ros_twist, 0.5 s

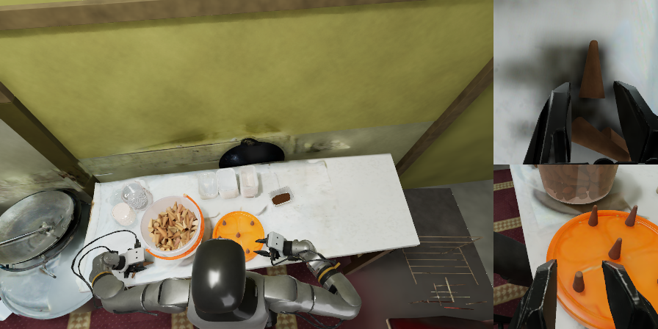R 168 -88 128, 18 87 -45, 98 -21 -2, 31. L 140 341 12, 13 -47 -88, -96 -27 1, 28. Camera -88 -49 1114, 52 -1 -86, -1 -100 0

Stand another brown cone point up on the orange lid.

right_twist: {linear: {x: 0.000, y: 0.000, z: 0.000}, angular: {x: 0.00, y: 0.00, z: 0.00}}
right_gripper: {position: 0.031}
left_twist: {linear: {x: -0.001, y: 0.001, z: 0.002}, angular: {x: 0.00, y: 0.00, z: -0.02}}
left_gripper: {position: 0.018}
